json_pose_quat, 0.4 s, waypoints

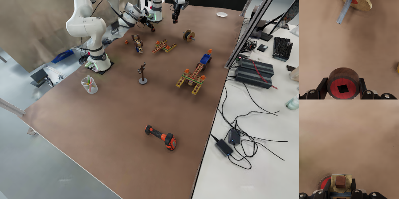R 97 223 62, 53 54 -66, 71 -70 0, 32. L 346 274 152, 0 1 -100, -3 -100 -1, 52. Camera 821 -1087 765, -29 48 -83, 87 49 -2
{"right": {"position": [0.097, 0.223, 0.062], "rotation": [0.160, -0.840, -0.351, -0.382], "gripper": 0.032}, "left": {"position": [0.346, 0.274, 0.152], "rotation": [0.003, -1.000, 0.014, 0.001], "gripper": 0.052}}

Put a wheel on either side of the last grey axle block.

{"right": {"position": [0.093, 0.248, 0.066], "rotation": [0.138, -0.858, -0.315, -0.382], "gripper": 0.000}, "left": {"gripper": 0.011}}
